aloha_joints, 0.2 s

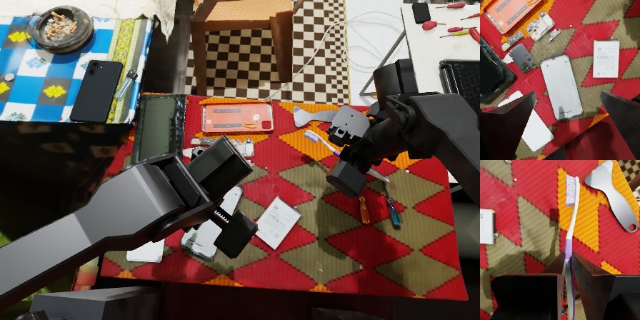R joints 11 110 82 -53 -11 -48, 380 -206 64, 12 22 -97, 86 -50 -1, 7. L joints -48 96 76 -54 -4 -14, 249 47 118, 23 -15 -96, -56 -83 0, 86. Camera 133 -14 677, 34 3 -94, 8 -100 0
[-0.844, 1.676, 1.322, -0.944, -0.072, -0.241, 1.00, 0.188, 1.925, 1.428, -0.918, -0.193, -0.846, 0.08]

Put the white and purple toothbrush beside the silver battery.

[-0.781, 1.591, 1.304, -1.010, -0.056, -0.177, 1.00, 0.188, 1.925, 1.428, -0.918, -0.193, -0.846, 0.00]
